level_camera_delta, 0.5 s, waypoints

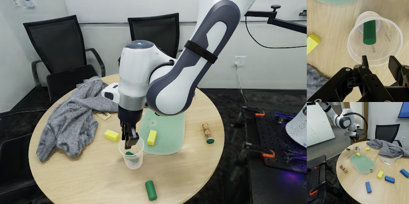R -108 509 402, -20 98 -8, 36 -1 -93, 39. Camera 651, -2 64 77, 100 3 0

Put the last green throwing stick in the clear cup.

R533494452514461478499
